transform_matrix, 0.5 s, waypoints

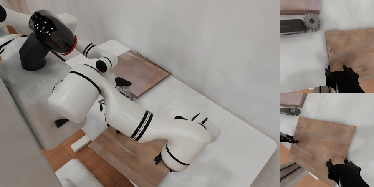R 224 -339 28, -11 26 -96, 37 -88 -28, 59. L 212 -45 27, -14 -18 -97, -2 -98 18, 59. Camera -174 -562 894, 52 47 -71, 68 -73 1
right matrix: 0.922 0.373 -0.106 0.224 0.387 -0.883 0.265 -0.339 0.005 -0.285 -0.959 0.028; gripper: 0.059
left matrix: 0.989 -0.024 -0.144 0.212 -0.050 -0.983 -0.177 -0.045 -0.137 0.182 -0.974 0.027; gripper: 0.059

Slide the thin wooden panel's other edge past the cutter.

right matrix: 0.988 0.149 -0.033 0.153 0.152 -0.941 0.301 -0.322 0.014 -0.303 -0.953 0.030
left matrix: 0.990 -0.133 -0.056 0.210 -0.142 -0.964 -0.223 -0.057 -0.024 0.228 -0.973 0.031
